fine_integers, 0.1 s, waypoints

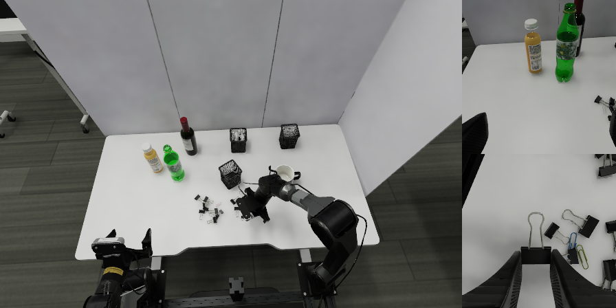R 229 -81 73, -13 27 -96, 90 44 0, 23. L 114 299 269, 89 1 -46, -1 -100 -4, 99. Camera -95 -14 1040, 53 0 -85, -3 -100 -2
22850,-8058,7332,-15234,-24404,-2291,2324,11407,29930,26880,-26611,409,-16098,9940

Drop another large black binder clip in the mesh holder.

22844,-8104,7503,-15178,-24503,-2310,1554,11417,29918,26886,-26616,409,-16104,9940
